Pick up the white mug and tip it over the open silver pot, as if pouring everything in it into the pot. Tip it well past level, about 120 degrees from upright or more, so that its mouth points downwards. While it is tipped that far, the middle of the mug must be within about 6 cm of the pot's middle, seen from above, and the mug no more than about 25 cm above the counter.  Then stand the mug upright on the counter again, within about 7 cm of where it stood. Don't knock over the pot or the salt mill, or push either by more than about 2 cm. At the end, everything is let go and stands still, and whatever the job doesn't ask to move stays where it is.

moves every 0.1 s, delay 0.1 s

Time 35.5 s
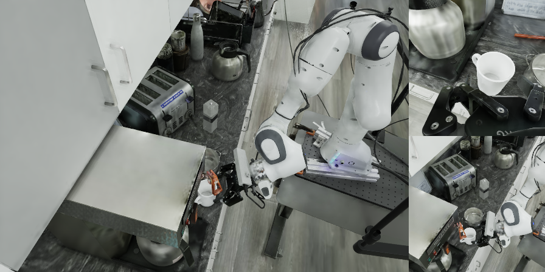C550 R507730378417556495494500600089e608608437

R491505500
R481511501
R477514500
R477517501
R481515501
R486511500
R491506500
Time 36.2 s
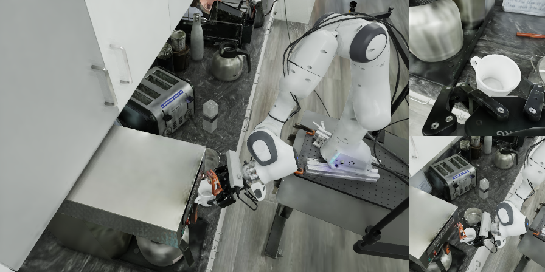C550 R501734378418557496495501600089e603611438

R494502500
R495500501501499502495
R496500501502499502495
R496500502502499502500
R497500501
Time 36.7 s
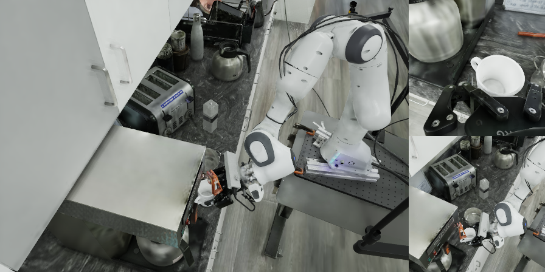C550 R500735379418557496495500600083e602612438

hold
hold
R500500498
hold
hold
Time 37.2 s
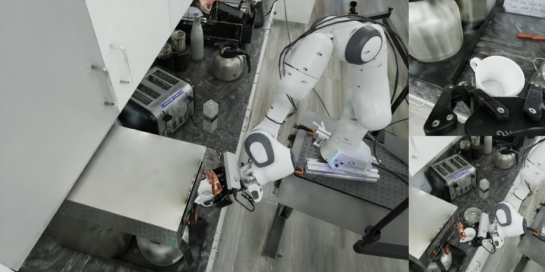C550 R500735378417556496494499600083e602612438

hold
R500500501499500500460
R500500500499500500460
R501500500499501500460
R501500500499501500460
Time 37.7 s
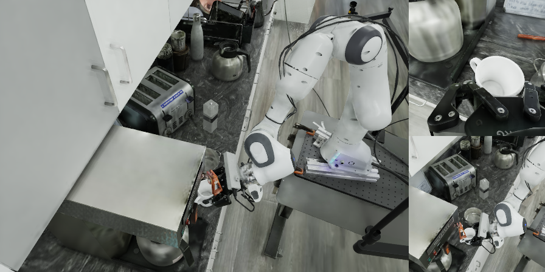C550 R499735379417556496494498600070e602612438

R501500500499501500460
R501500500499500500460
R501489500
R501479501
R501459505500502500490
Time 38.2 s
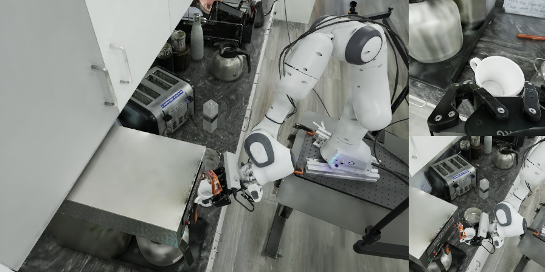C550 R499735378417556496494499600070e603611437

R500440510500504500490
R500426523501510500490
R500421533502514500490
R502430546503519503490
R504443556503521505490
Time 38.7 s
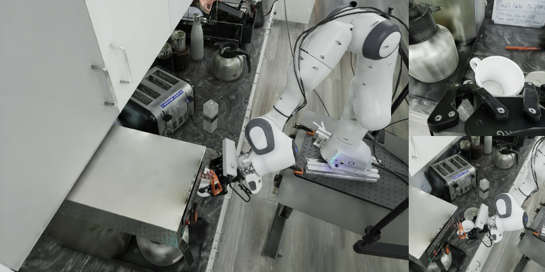C550 R496715384417555506508502600070e613605436

R506462559505520511490
R505476558508519516490
R505487555508517520490
R504493550509514523490
R503498546508509522490
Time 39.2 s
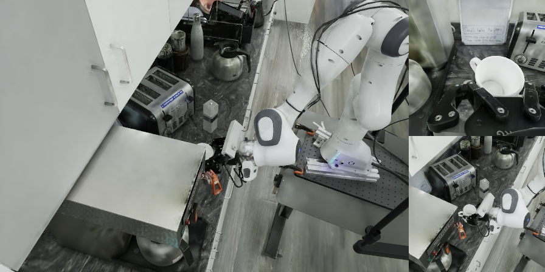C550 R495706404412537530532500595070e620602435

R501503543508506520490
R500504530505503513490
R500502518503502507490
R500497507502501504490
R500492502502500503490
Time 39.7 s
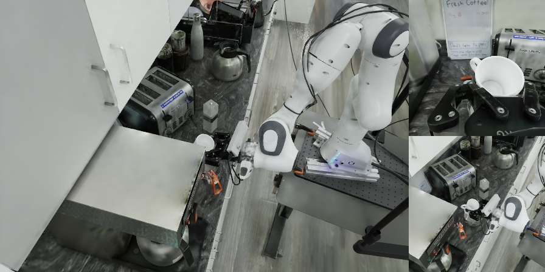C550 R495709415409521536537501593070e616603436

R501492501502500502490
R501493502
R501494502
R501495502
R502495502
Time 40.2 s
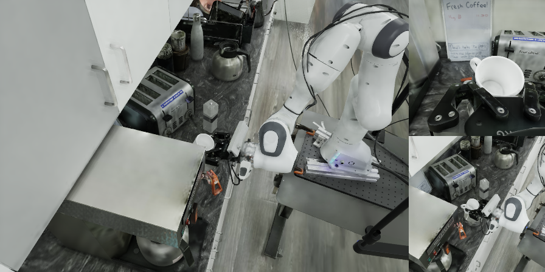C550 R495708415409520536537501593070e616603436

R502496501
R502497501
R502499501
hold
hold
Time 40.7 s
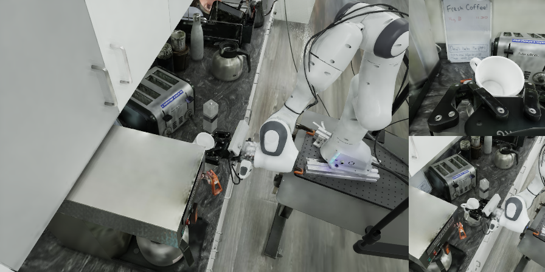C550 R495706415409519536537500593070e617603435

hold
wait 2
R499500500491502503490
R499500500481504507490
R499500500466507513490
R499501499455509518490
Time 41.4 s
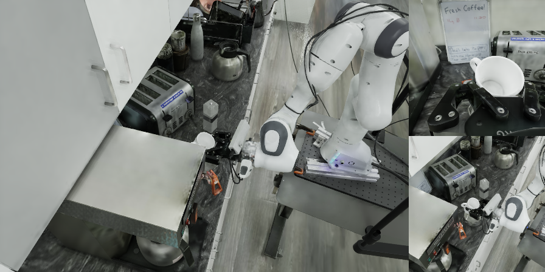C550 R495706415409519537539514591070e617603435

R499501499445511522490
R499501499440512524490
R499501499436513525490
R499501499435513526490
R499501499434513526490
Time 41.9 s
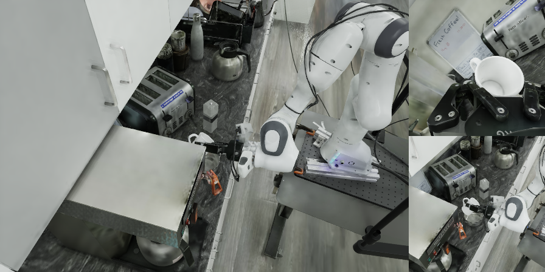C550 R496707415409519537537579549070e617603436

R499501500434513527490
R499501500434513527490
R499501500434513527490
R499502500434513527490
R499502500434513527490
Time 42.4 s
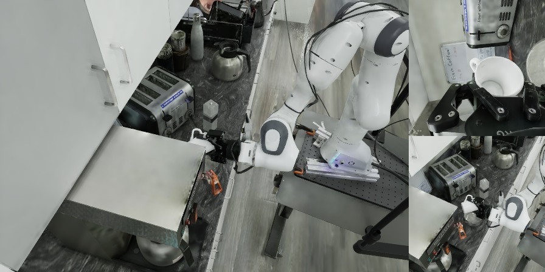C550 R495706415409519537507594468070e618603436

R499502500437513525490
R499502500440512524490
R499502500449511521490
R499503500456509518490
R499503499471506512490
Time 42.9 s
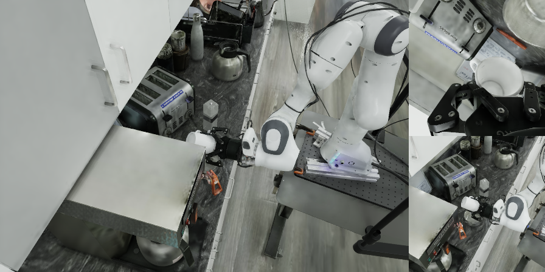C550 R496706415409519536477549416070e618602437

R498504499483504507490
R498504499491502503490
R498504500495501502490
R498504500496501501490
R498505500497501501490
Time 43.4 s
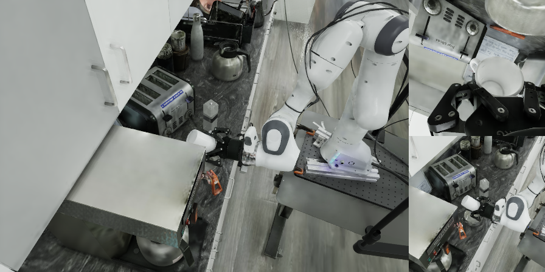C550 R496706415409519536472536411070e617603438

R498504500
R498504499
R498502499
R498500499
R498499499
